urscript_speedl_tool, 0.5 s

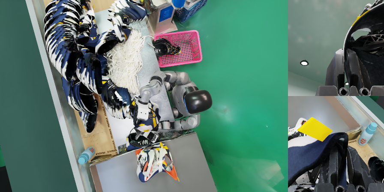R -45 875 -104, -30 37 -88, -95 -19 24, 11. L -34 916 -140, -11 -98 17, 58 8 81, 5. Camera 1322, 0 100 4, 100 0 0

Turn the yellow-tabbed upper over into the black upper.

speedl(in_tool([-0.033, 0.071, -0.006, 0.18, 0.47, 0.47]), a=5) # right
rq_move(255) # right
speedl(in_tool([-0.047, -0.016, 0.021, -0.22, -0.64, 0.10]), a=5) # left
rq_move(255) # left
